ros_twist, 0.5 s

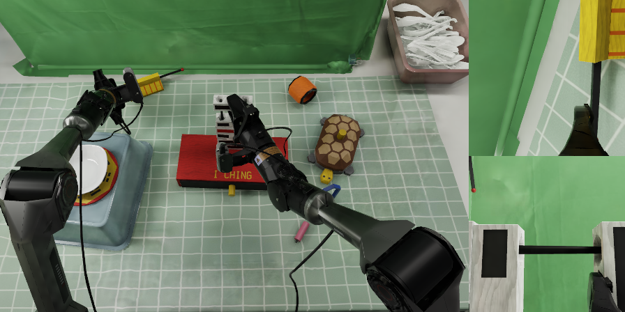R 433 -9 240, 88 47 -3, 3 1 100, 26. L 590 325 72, 70 14 -70, -64 -29 -71, 30. Camera 6 -30 848, 45 2 -89, 2 -100 -2

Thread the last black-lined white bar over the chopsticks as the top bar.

right_twist: {linear: {x: 0.002, y: 0.000, z: -0.029}, angular: {x: 0.00, y: 0.00, z: 0.00}}
right_gripper: {position: 0.000}
left_twist: {linear: {x: 0.000, y: 0.000, z: 0.000}, angular: {x: 0.00, y: 0.00, z: 0.00}}
left_gripper: {position: 0.029}
